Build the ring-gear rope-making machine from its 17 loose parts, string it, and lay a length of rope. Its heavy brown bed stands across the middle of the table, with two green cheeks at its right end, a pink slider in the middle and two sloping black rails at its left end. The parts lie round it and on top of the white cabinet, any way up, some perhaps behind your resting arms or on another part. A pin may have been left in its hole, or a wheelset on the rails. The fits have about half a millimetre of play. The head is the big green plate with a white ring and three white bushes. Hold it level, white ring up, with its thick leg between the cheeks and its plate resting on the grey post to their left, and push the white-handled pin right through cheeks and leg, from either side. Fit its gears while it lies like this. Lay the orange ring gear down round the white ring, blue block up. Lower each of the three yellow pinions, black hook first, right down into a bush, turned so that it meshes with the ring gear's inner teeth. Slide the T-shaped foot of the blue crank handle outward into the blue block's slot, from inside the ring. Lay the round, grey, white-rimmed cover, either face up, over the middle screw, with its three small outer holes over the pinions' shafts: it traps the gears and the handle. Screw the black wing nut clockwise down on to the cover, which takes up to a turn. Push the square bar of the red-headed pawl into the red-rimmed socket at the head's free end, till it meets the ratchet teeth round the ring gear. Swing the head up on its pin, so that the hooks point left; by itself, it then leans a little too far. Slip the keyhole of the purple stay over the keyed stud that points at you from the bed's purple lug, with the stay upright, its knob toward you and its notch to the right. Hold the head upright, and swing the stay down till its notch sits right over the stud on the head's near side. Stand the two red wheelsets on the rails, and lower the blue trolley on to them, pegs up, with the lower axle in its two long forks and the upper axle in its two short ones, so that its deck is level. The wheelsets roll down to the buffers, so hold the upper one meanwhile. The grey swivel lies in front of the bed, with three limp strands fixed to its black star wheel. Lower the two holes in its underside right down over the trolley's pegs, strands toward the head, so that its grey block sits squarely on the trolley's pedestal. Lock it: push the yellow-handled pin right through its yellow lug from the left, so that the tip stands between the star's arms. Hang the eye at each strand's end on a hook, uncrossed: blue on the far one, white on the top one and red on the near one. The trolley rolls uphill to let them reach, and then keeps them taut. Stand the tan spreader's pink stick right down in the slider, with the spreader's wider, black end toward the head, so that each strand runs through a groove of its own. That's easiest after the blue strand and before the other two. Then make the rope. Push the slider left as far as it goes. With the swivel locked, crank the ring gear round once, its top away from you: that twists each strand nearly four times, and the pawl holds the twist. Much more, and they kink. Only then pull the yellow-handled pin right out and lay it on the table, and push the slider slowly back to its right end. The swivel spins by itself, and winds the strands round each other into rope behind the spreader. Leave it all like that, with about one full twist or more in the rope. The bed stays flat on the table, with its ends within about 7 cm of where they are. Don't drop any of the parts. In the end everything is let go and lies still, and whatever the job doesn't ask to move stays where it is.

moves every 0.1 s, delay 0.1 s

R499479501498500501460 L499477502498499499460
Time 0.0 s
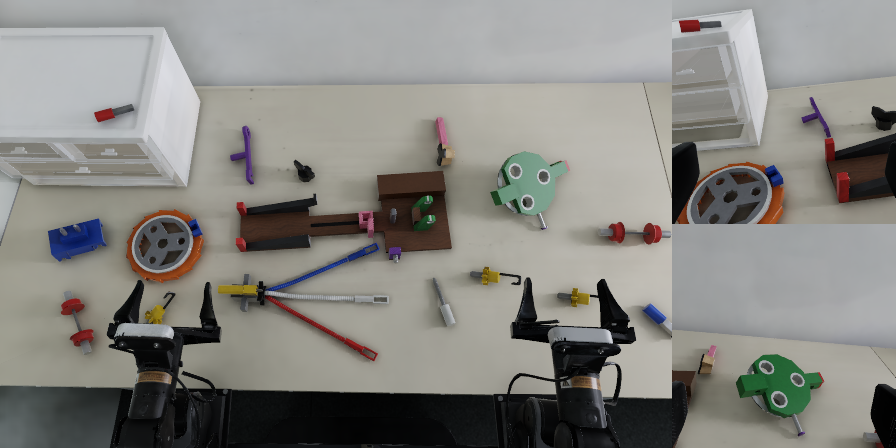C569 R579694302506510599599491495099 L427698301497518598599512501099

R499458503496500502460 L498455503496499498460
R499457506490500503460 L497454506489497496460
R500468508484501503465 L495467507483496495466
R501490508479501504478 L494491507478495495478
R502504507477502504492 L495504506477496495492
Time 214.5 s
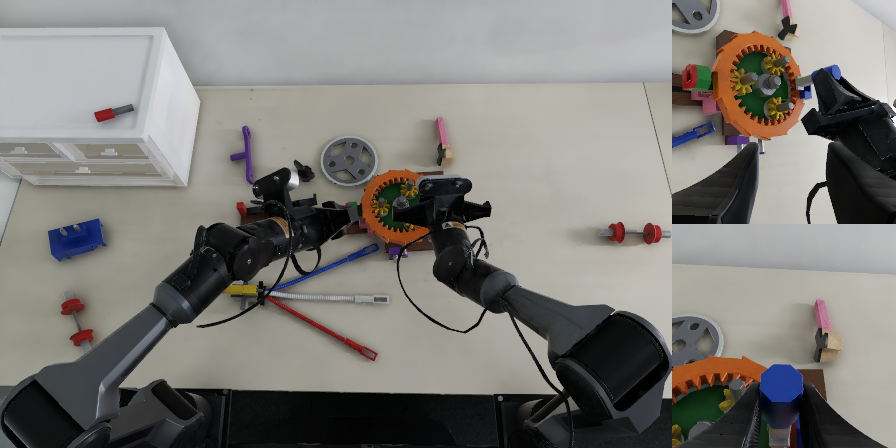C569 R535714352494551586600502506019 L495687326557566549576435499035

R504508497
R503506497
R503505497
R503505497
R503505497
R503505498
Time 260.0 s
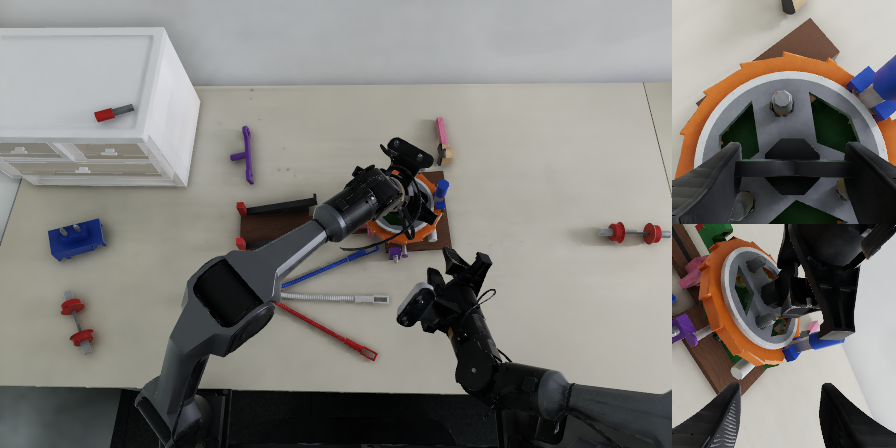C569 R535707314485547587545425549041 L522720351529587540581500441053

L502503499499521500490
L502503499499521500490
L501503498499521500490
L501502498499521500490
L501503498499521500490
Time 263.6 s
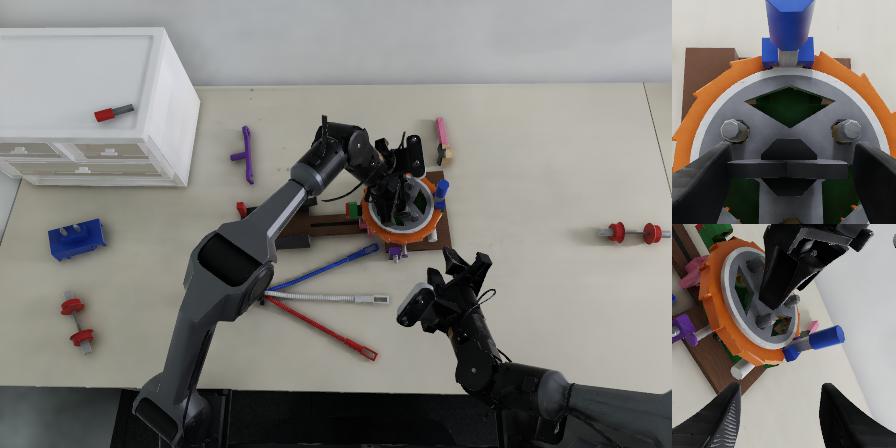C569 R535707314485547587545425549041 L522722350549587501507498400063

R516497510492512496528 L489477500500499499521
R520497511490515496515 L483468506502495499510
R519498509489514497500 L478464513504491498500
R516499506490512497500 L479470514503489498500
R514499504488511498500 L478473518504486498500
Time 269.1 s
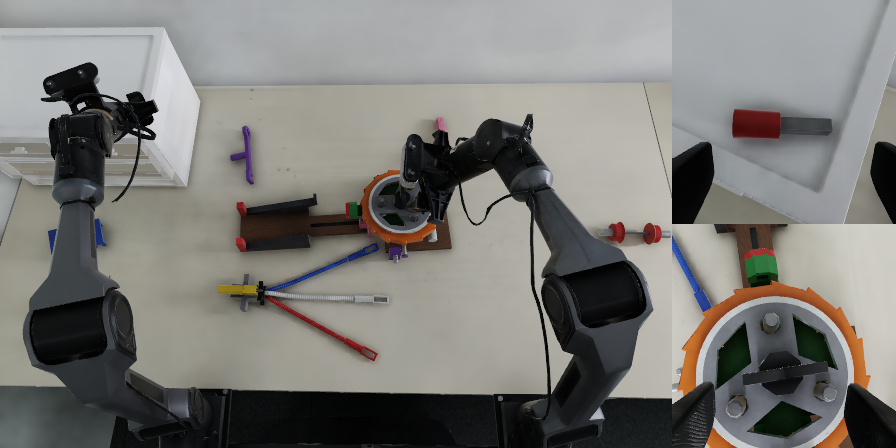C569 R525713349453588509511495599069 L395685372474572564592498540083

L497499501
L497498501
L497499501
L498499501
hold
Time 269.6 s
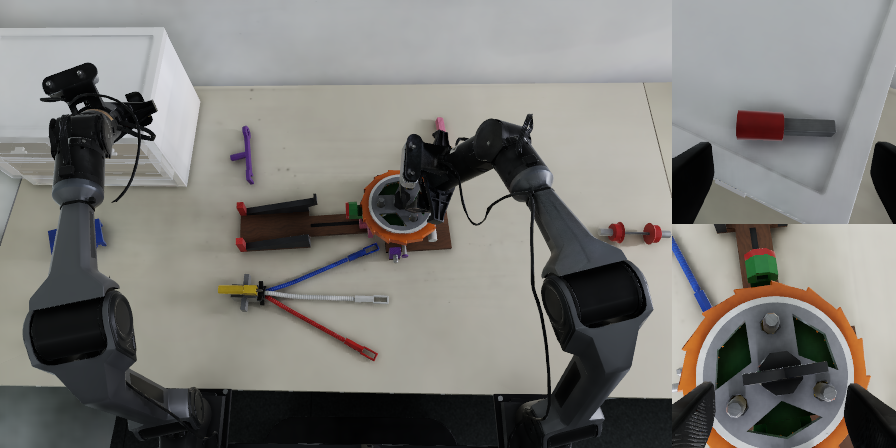C569 R525713349453588509511495599069 L394685372473572564592499540083

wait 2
R497506500500496500500
R494511501499493500500
R493514501499491500500
R493513499499491500500
R493509498499492500500
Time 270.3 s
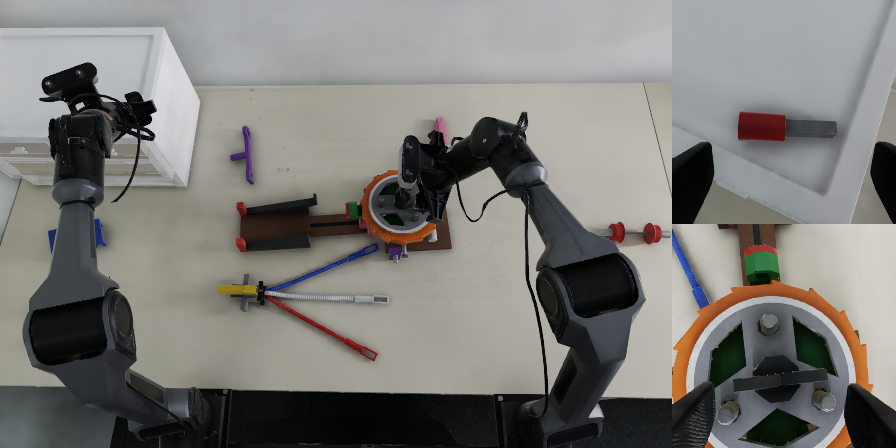C569 R524717350453588506506496600069 L394685372472571564592499540083

R493507497500494500500
R493506497500496500500
R493507497
R492508497
R493507497
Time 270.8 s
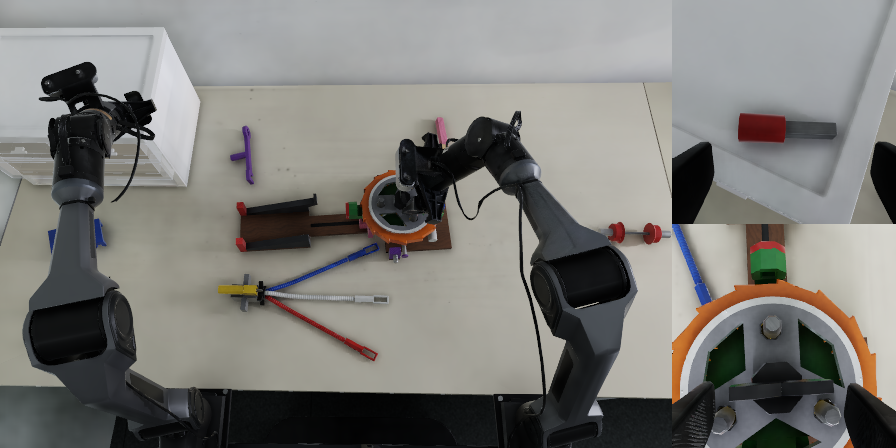C569 R523720350452588503501497600069 L394684372472571565592499540083

R495505498
R497504498
R497503497
R497503498
R497503497
R498503498
R499502498
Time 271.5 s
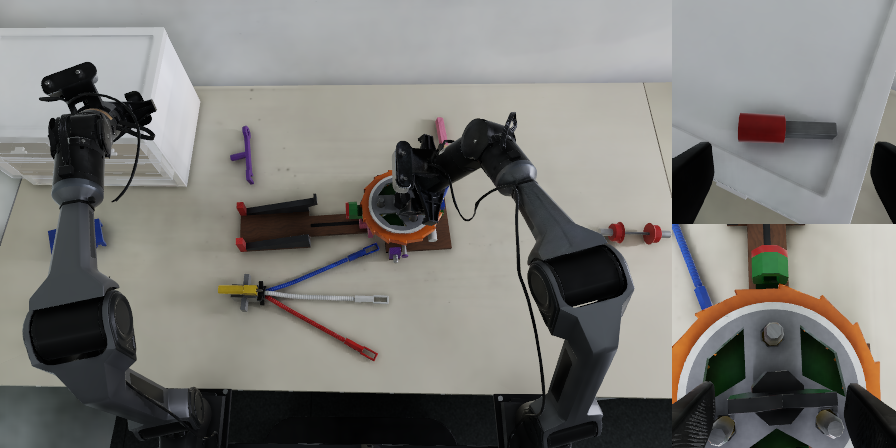C569 R521721350452588503500497600069 L394684372472571565592499540083

hold
R500501499500500500495
R500500499500500500495
R500500500500500500493
R500499500500500500493
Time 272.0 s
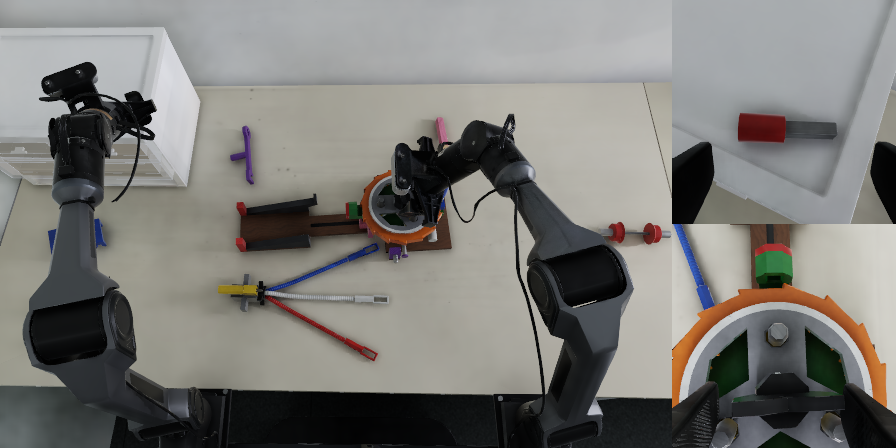C569 R521721350452588502499497600063 L394684372472571564592499540083

R500499500500500500493
R500499500500500500493
R500499500500500500493
R500499500500500500493
R500499500500500500495
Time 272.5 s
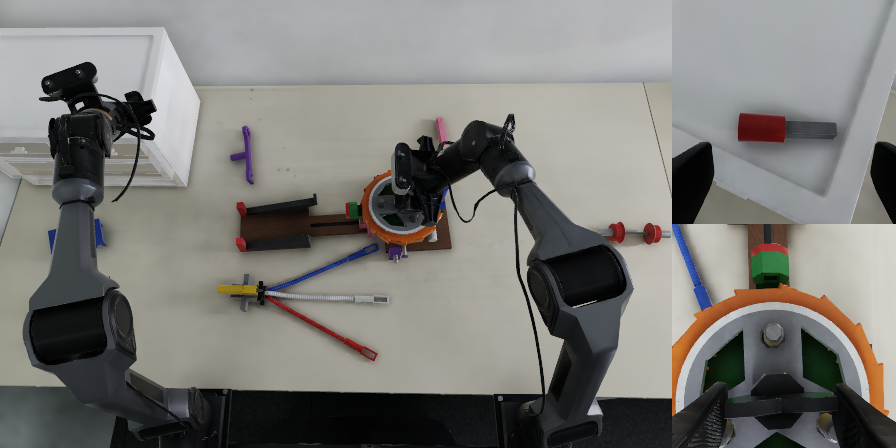C569 R521721350452588503500496600055 L394684372472571564592499540083

R500499500500500500495
R500499500500500500506
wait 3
R500500500499507500500
R500500501499515501500
R500500501498521501500
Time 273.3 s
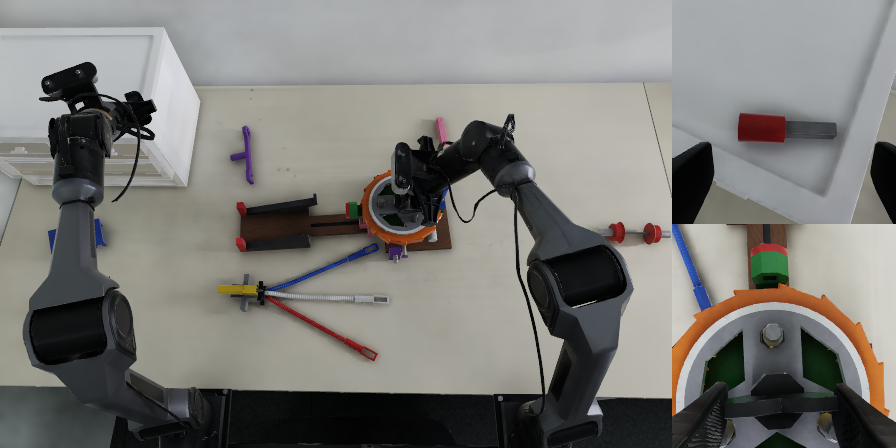C569 R521721350452588504503497600055 L394684372472571564592499540083

R500500500498523501500
R500500500498523500500
R500500500499523500500
R500500500499523500500
R500500500499523500500
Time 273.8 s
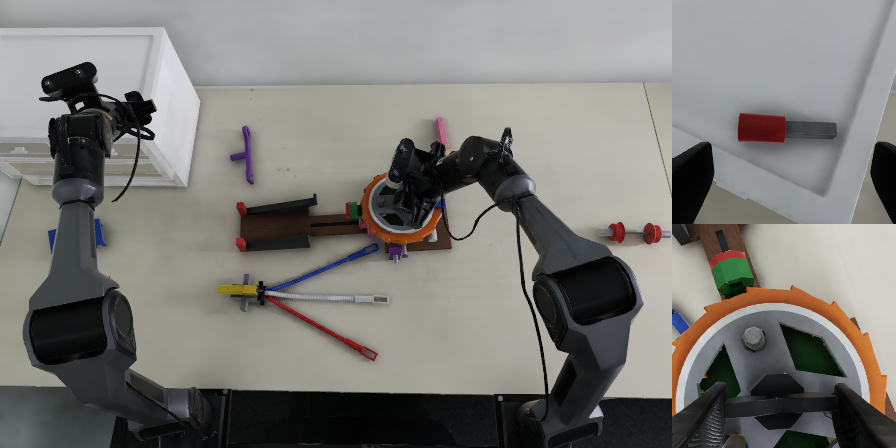C569 R521721351455588516533499594055 L394684372472571564592499540083

R500500500499523500500
R500500499499523501500
R500501499499524501500
R500501500498525502500
R500500500498526502500
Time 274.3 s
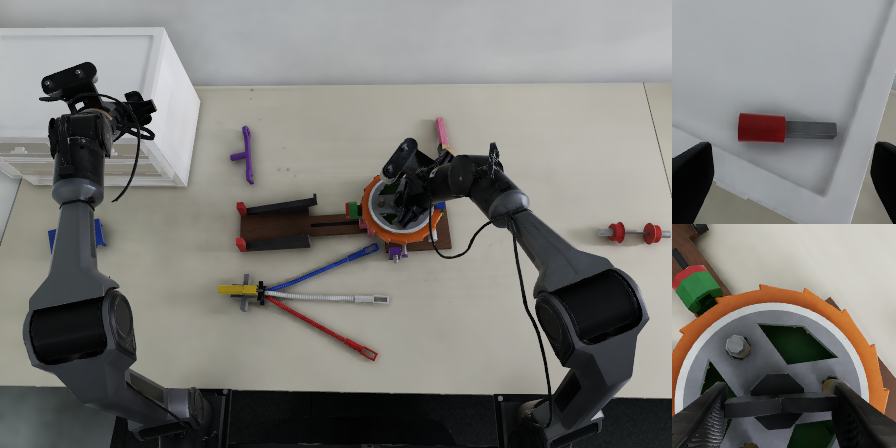C569 R522721351463589528559499581055 L394684372472571564592499540083

R500501500498526503500
R500501500498527504500
R500500500498527504500
R500500500498528504500
R500500501499527504500
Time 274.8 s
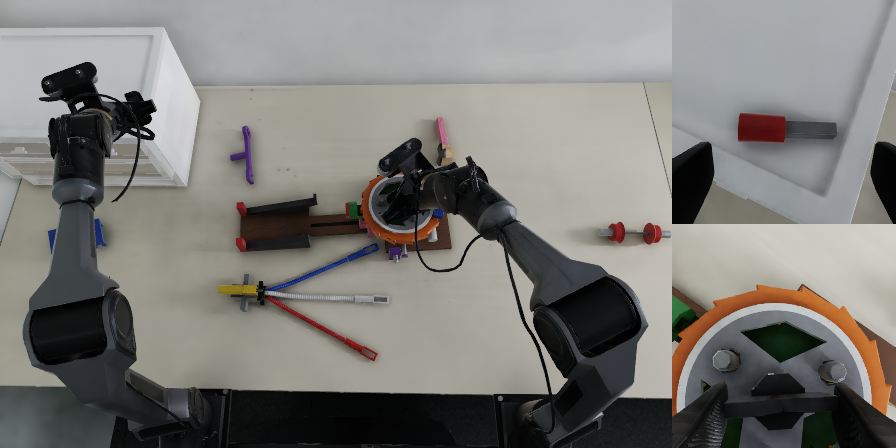C569 R522721350474589537581500559055 L394684372472571564592499540083

R500500501499527504500
R501500501500526503500
R501500501500526503500
R501500501500525503500
R501500502499525503500
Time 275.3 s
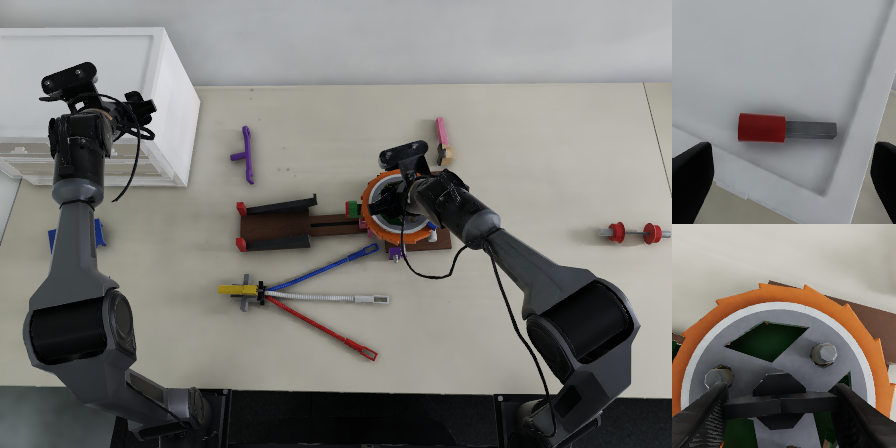C569 R522721350486589543596502528054 L394684372472571564592499540083

R501500502499525503500
R501500502500525502500
R501500502500526502500
R502500503500526502500
R502500503500525502500
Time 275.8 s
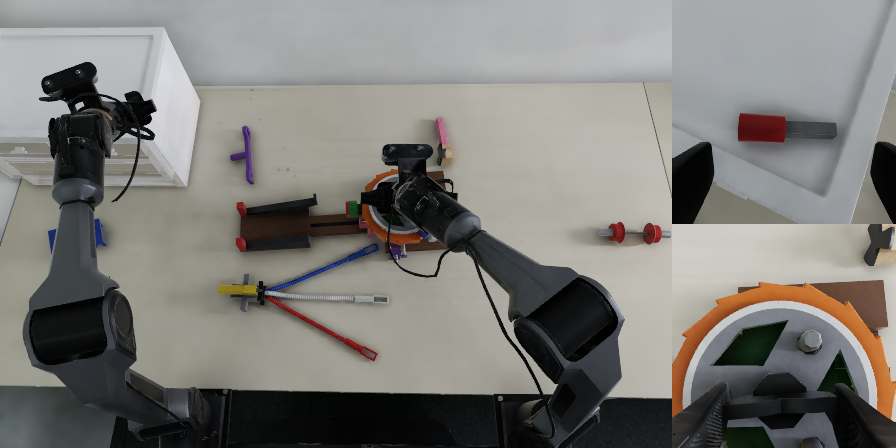C569 R522721350499589545600503496054 L394684372472571564592499540083

R502500503500525502500
R502500503501526502500
R502500502501527502500
R502500502501527502500
R502500502501520502500
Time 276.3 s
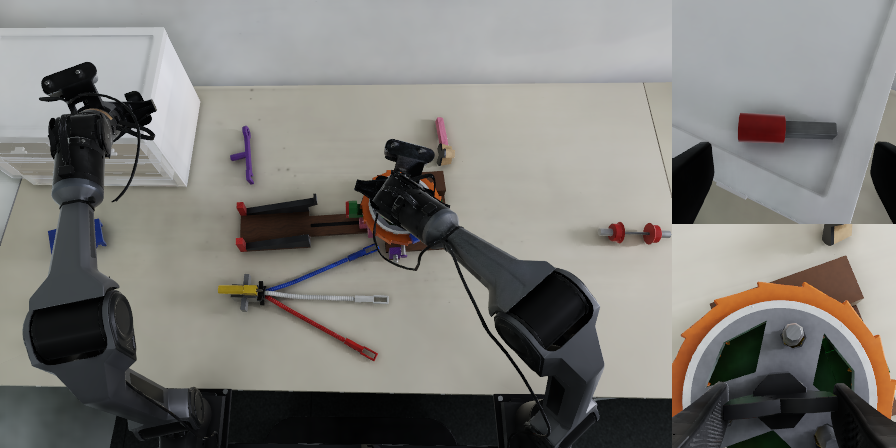C569 R522722350513589543595502467054 L394684372472571564592499540083

R502499503501514503500
R501499503502509503500
R501500502502507502500
R501500502501505502500
R501500502501505502500
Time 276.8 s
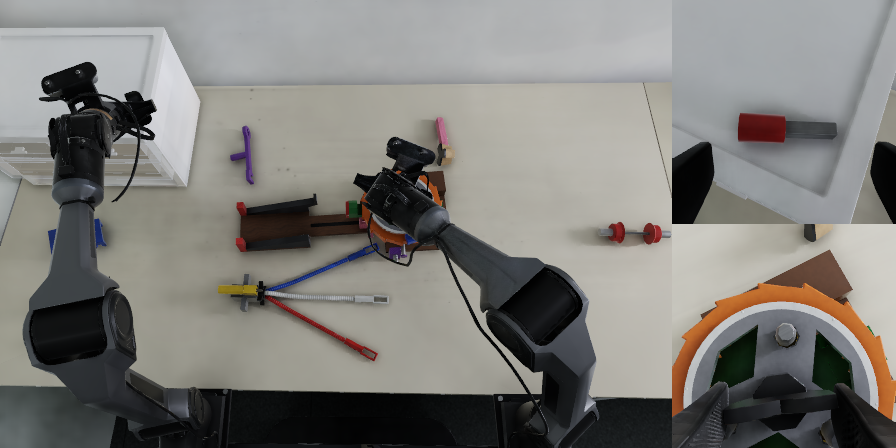C569 R522721350517589542590502457054 L394684372472571564592499540083

R501500502501504502500
R500500501501503501500
hold
hold
hold
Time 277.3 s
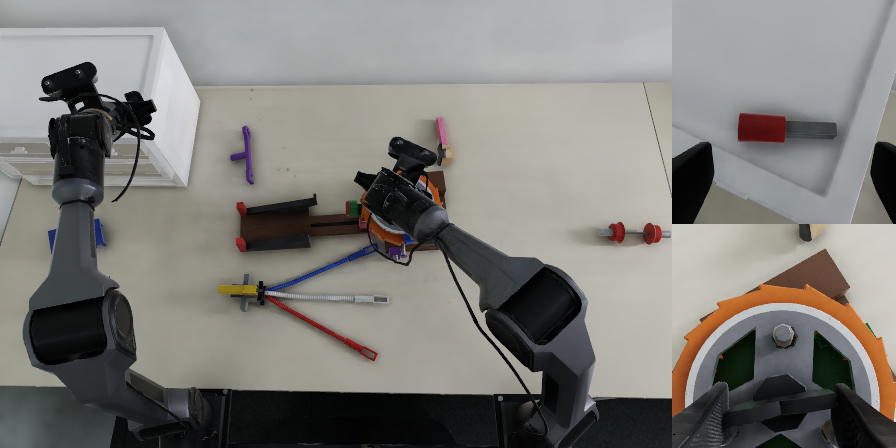C569 R522721350518589542589504454054 L394684372472571564592499540083

hold
hold
hold
R500500501500499500490
hold
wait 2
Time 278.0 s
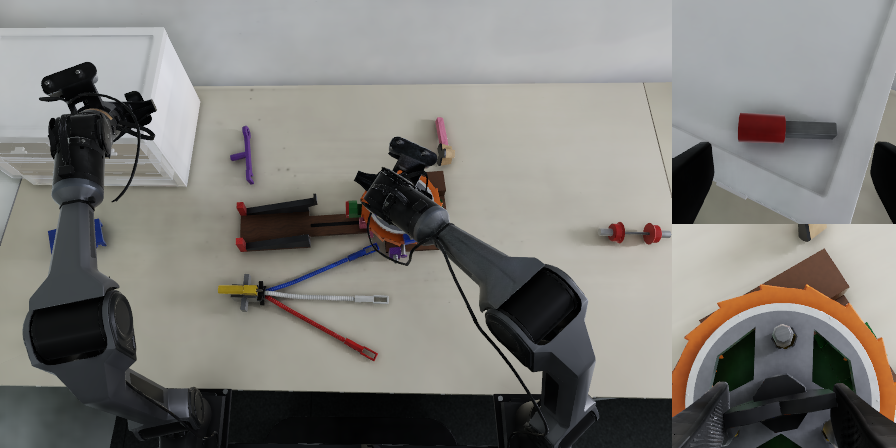C569 R522721350518589542588504453053 L394684372472571564592499540083

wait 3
R500500500500503499490
R500500500500507499490
R500500500500511500490
R501500500501514501490
R501500500501515501490
R500500499501517502490
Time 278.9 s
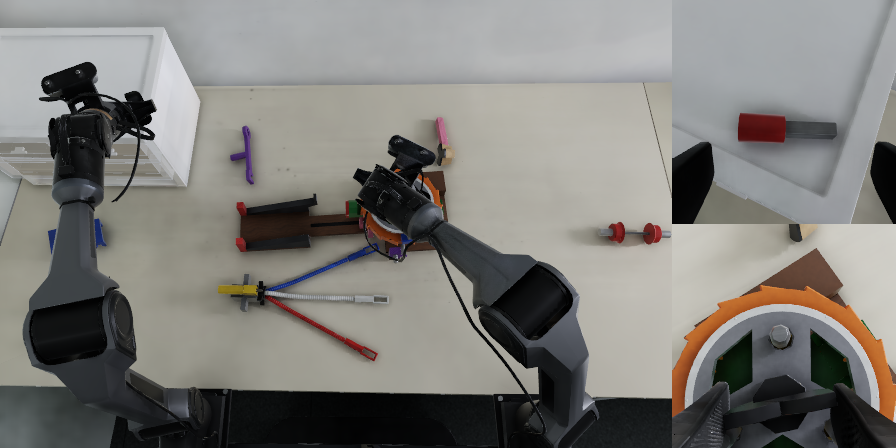C569 R522721350522589540585502448053 L394684372472571564592499540083

R500500499501514502490
R500499499501511503490
R499500499502508503490
R499499499502507503490
R499499499502507503490
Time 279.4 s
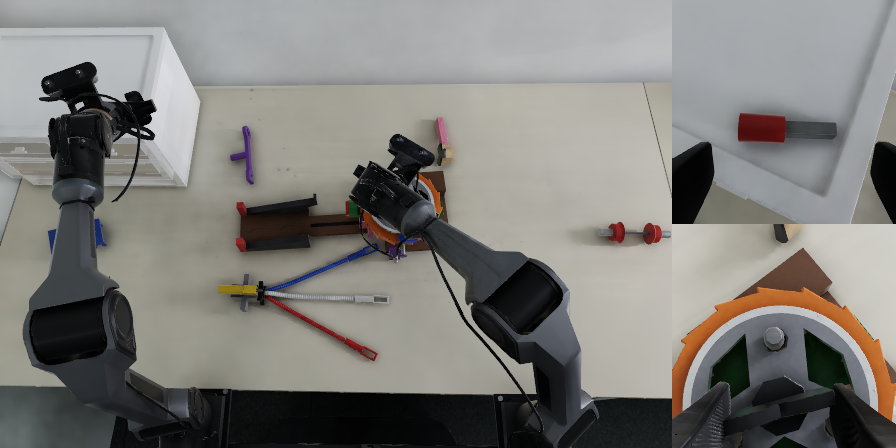C569 R522722350526589538581501442053 L394684372472571564592499540083

R499500499502507503520
R499500499501506503520
R500500498500502501512
R501501498498497498500
R501501498498496498500
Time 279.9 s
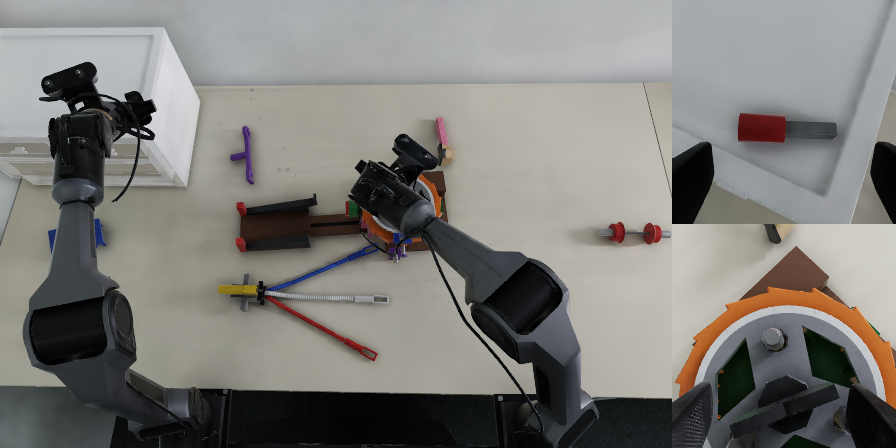C569 R522721351526589538575507434071 L394684372472571564592499540083

R501501498498496498500
R501501499499497498500
hold
hold
R502501500
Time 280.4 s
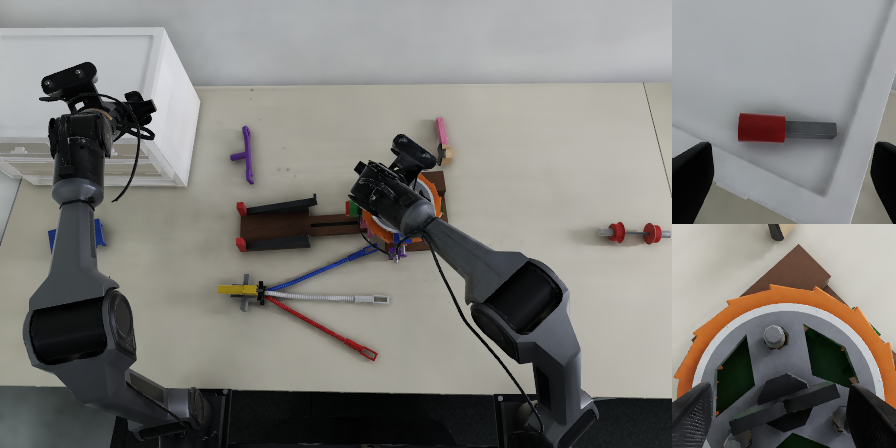C569 R521721350526589538577505436071 L394684372472571564592499540083

hold
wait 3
R498499500
R495498500
R493494499501499501500
R491490499502498503500
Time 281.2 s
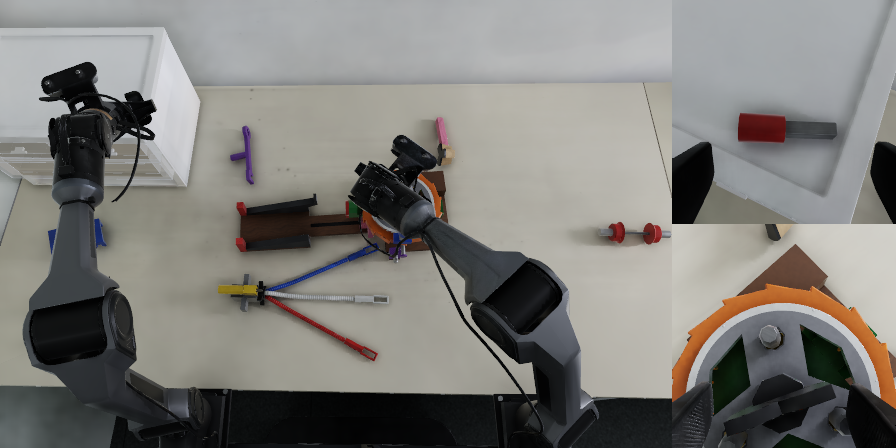C569 R522722350527589537577504436071 L394684372472571564592499540083

R490482498504497505500
R490474496505496506500
R491478497505497506500
R493485499503498504500
R494492500502499503500
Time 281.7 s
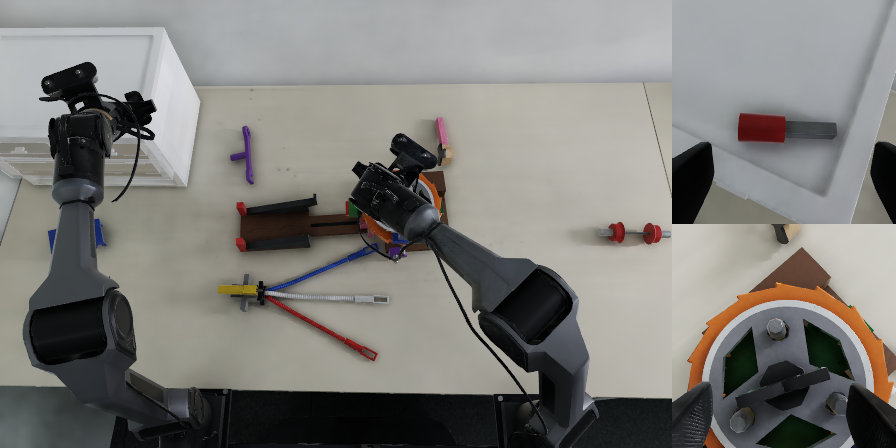C569 R520717349523589540578507438071 L394684372472571564592499540083

R495495501502499503500
R495495501502499503500
R495495501502499503500
R496495501
R497496501
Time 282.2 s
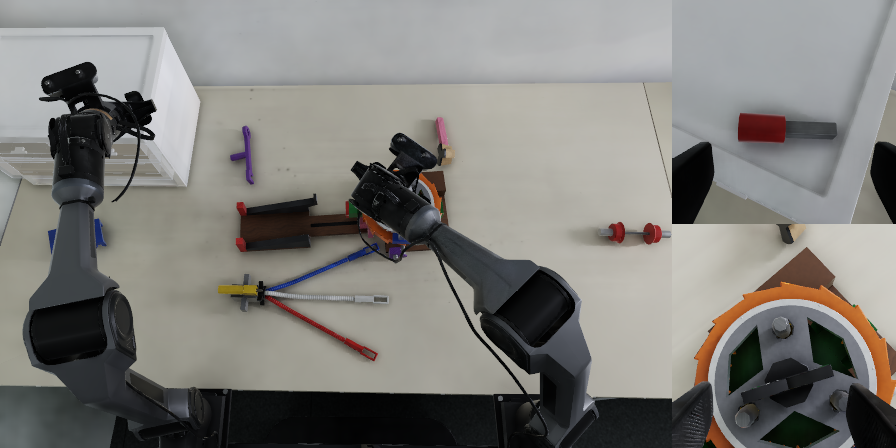C569 R520716349522588541579509439071 L394684372472571564592499540083

R499498500
hold
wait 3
L498502504497500502491
L497504507495500503491
L496506507493499503495
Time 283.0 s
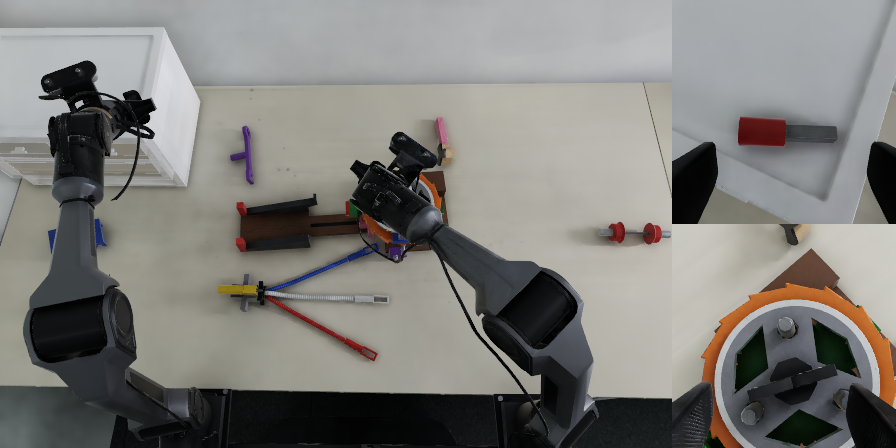C569 R519715349521588542579511439071 L393684373472571564592500540077

L498506503494499502500
L500506503494499502500
L500505504494500502500
L500505505493500503500
L500506505493500503500
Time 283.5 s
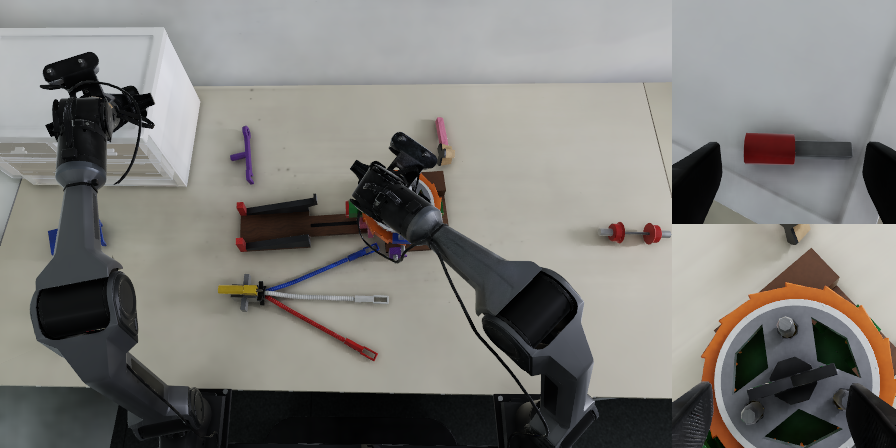C569 R519715349521588542579511439071 L391686375468575558591506541075

L500505503494500502500
L501504501496500501500
L502502499
L503501499
L503501499
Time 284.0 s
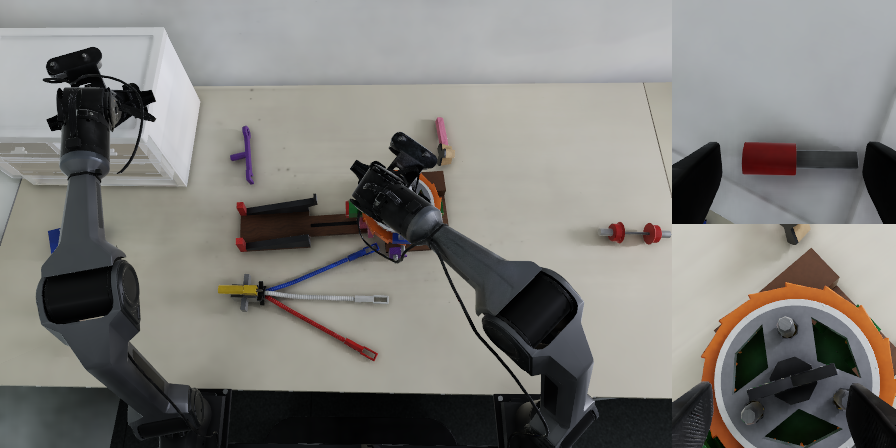C569 R519715349521588542579511439071 L390687377467577555590510542075

L503501499
L502501499
hold
hold
hold
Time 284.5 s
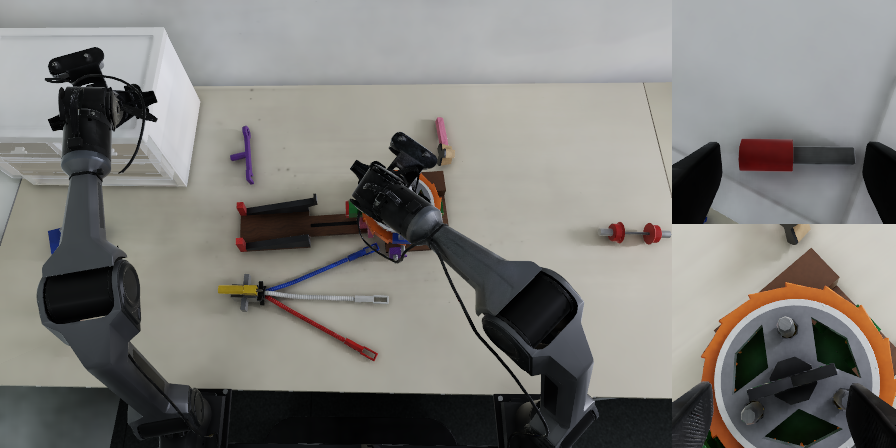C569 R519715349521588542579511439071 L391688377466577554591511541075

L500502502502501501500
L500504504504501502500
L500504504504501502500
L500503505504501501500
L499501505503500500500
L499499504
L498501502
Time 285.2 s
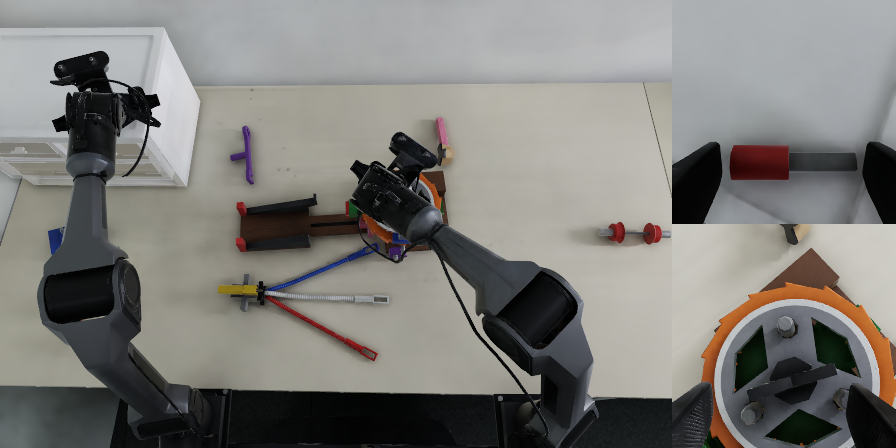C569 R519715349521588542579511439071 L391690378466576556591512540075

L497503502
L497502502
L497503501
L498503500
L498503500
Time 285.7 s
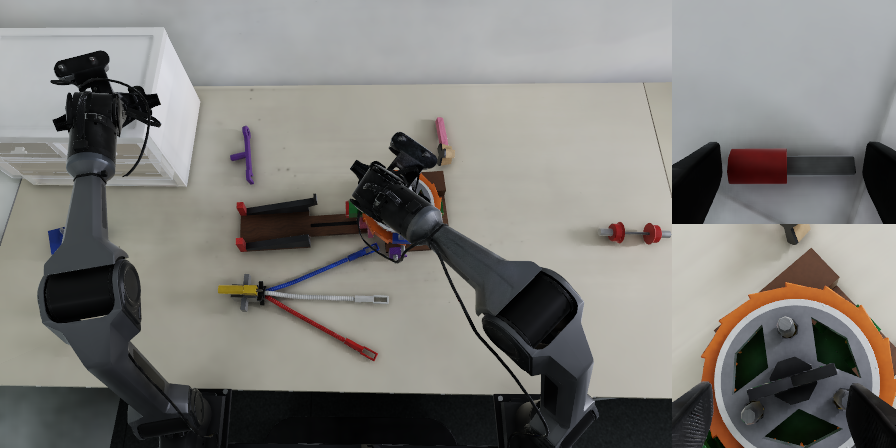C569 R519715349521588542579511439071 L391690378466575556591512540075

L498502501
L498501501
L499501500
hold
hold
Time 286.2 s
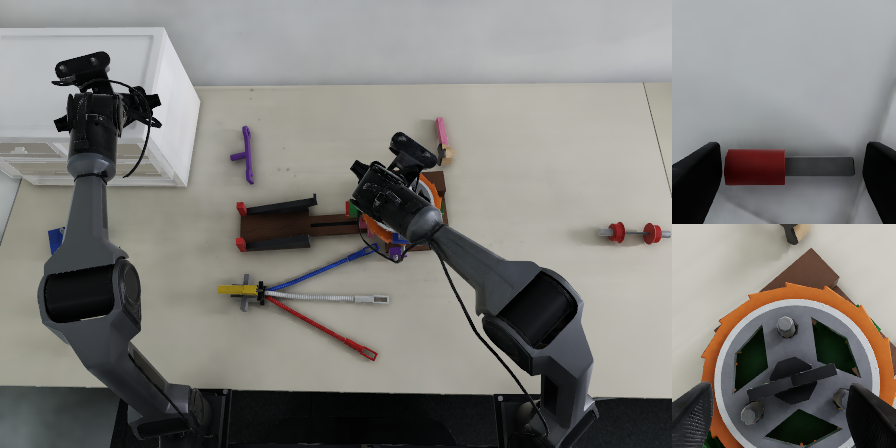C569 R519715349521588542579511439071 L391691379466575557591511540075

hold
L499500500500500500460
L499500500500500500460
L500499500500500500460
L500500500500500500460
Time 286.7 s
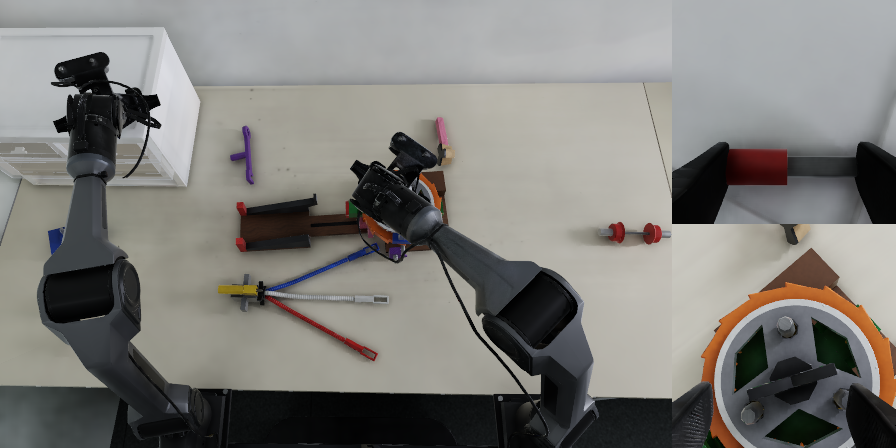C569 R519715349521588542579511439071 L391691378466575557591511540065

L500500500500500500460
hold
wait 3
R500500500500500500462 L500491499
R500500500500500500462 L500482499
R500500500500500500476 L500471495
